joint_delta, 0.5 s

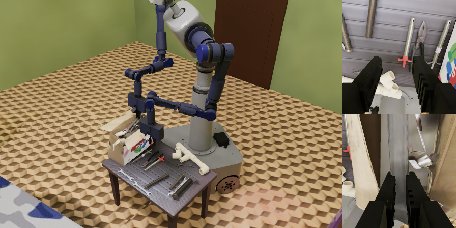R joints -50 117 57 -77 -19 92 1, 437 58 270, 6 5 -100, 58 -82 0, 8. L joints 52 100 -69 -97 7 104 -60, 400 299 236, -2 -2 -100, 63 -77 1, 27. Base. Head 0 75. Camera 673 1685 1408, -22 -79 -56, -96 27 0

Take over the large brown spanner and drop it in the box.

R528481540651514375513492 L605391413573434284588491 B500500500 E500499
